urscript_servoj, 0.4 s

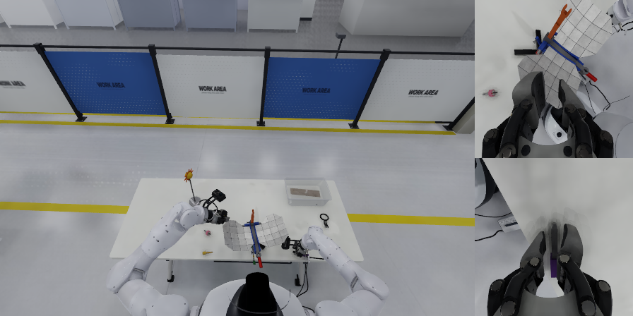R joints -37 -39 24 -80 -46 -43 51, 423 -292 17, 6 20 -98, 96 -26 1, 24. L joints 30 -37 -50 -112 0 6 -66, 444 106 353, 34 -67 -66, -68 -66 32, 18. Camera -101 44 1323, 70 2 -71, 3 -100 0
servoj([-0.6464, -0.6782, 0.4112, -1.3942, -0.8052, -0.7462, 0.8922]) # right
rq_move(203) # right
servoj([0.5222, -0.6446, -0.8760, -1.9601, -0.0034, 0.0980, -1.1510]) # left
rq_move(217) # left

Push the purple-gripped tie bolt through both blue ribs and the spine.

servoj([-0.6099, -0.6713, 0.3480, -1.3883, -0.7965, -0.7281, 0.8590]) # right
rq_move(255) # right
rq_move(218) # left
